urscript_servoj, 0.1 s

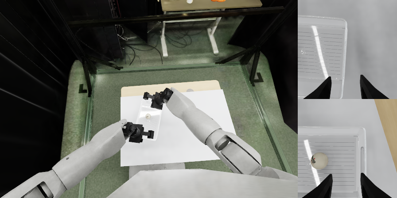R joints -17 -9 41 57 25 -22 45, 522 31 116, 11 44 -89, 97 -23 1, 39. L joints 3 38 -52 -91 -29 20 51, 308 107 132, -4 -31 -95, -98 18 -2, 39. Torso joints -65. Base. Camera 159 56 1043, 40 0 -92, -3 -100 -1
servoj([-0.3028, -0.1630, 0.7134, 0.9925, 0.4372, -0.3785, 0.7909]) # right
rq_move(144) # right
servoj([0.0454, 0.6612, -0.9075, -1.5928, -0.5145, 0.3557, 0.8902]) # left
rq_move(143) # left
set_torso([-0.065])
set_base([0.000, 0.000, 0.0000])

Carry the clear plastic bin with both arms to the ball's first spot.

servoj([-0.3207, -0.1630, 0.7099, 0.9621, 0.4323, -0.3567, 0.7954]) # right
rq_move(141) # right
servoj([0.0617, 0.6574, -0.9223, -1.5740, -0.5242, 0.3360, 0.9081]) # left
set_base([0.000, 0.000, 0.0001])
